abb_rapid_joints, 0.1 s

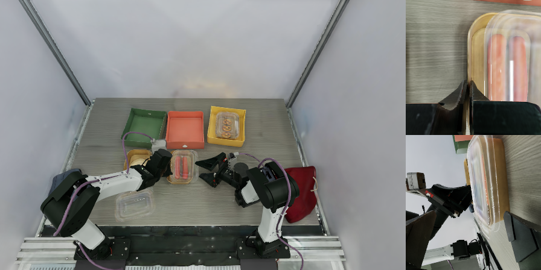R joints 19 109 20 74 -31 83, 303 -70 76, 60 77 -22, -16 -15 -98, 92. L joints -40 96 47 0 -21 -35, 330 88 41, 70 -12 -71, 1 -99 17, 3. Camera -92 -46 940, 55 -3 -83, -1 -100 3
T_ROB_R: MoveAbsJ [19.4,109.0,20.1,74.1,-31.5,83.5], vmax, fine, tool0;
T_ROB_R: g_MoveTo 91.9;
T_ROB_L: MoveAbsJ [-40.1,96.5,47.3,0.4,-21.3,-35.2], vmax, fine, tool0;
T_ROB_L: g_MoveTo 2.9;

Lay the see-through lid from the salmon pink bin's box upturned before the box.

T_ROB_R: MoveAbsJ [20.8,111.5,21.9,75.9,-31.0,83.1], vmax, fine, tool0;
T_ROB_R: g_MoveTo 93.0;
T_ROB_L: MoveAbsJ [-40.1,97.2,46.5,1.0,-21.4,-35.5], vmax, fine, tool0;
T_ROB_L: g_MoveTo 0.0;
